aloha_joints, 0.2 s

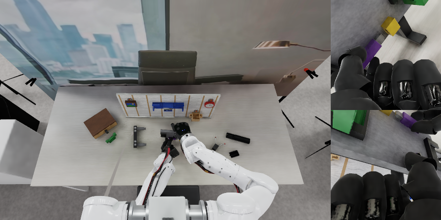R joints -68 -47 31 -115 -52 36 23, 429 -48 148, 8 49 -87, -99 13 -2, 12, tips -12 -137 189, -5 -154 187, -19 -118 105, -9 -115 98, 5 -116 88. L joints 103 -97 -59 -95 -45 16 55, 416 -28 62, 96 -29 3, 2 -2 -100, 13, tips -12 144 196, -9 160 188, -13 122 113, 1 121 103, 13 122 90. Camera 22 -5 1233, 45 1 -89, -2 -100 -2
[1.802, -1.693, -1.024, -1.664, -0.790, 0.281, 0.969, 0.14, -0.012, 0.144, 0.196, -0.009, 0.160, 0.188, -0.013, 0.122, 0.113, 0.001, 0.121, 0.103, 0.013, 0.122, 0.090, -1.194, -0.823, 0.541, -2.016, -0.914, 0.620, 0.397, 0.13, -0.012, -0.137, 0.189, -0.005, -0.154, 0.187, -0.019, -0.118, 0.105, -0.009, -0.115, 0.098, 0.005, -0.116, 0.088]

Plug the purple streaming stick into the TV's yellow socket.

[1.804, -1.706, -1.015, -1.653, -0.783, 0.270, 0.974, 0.00, -0.012, 0.145, 0.196, -0.009, 0.161, 0.189, -0.013, 0.122, 0.113, 0.001, 0.121, 0.103, 0.013, 0.122, 0.090, -1.194, -0.823, 0.541, -2.016, -0.914, 0.620, 0.397, 0.00, -0.012, -0.137, 0.189, -0.005, -0.154, 0.187, -0.019, -0.118, 0.105, -0.009, -0.115, 0.098, 0.005, -0.116, 0.088]
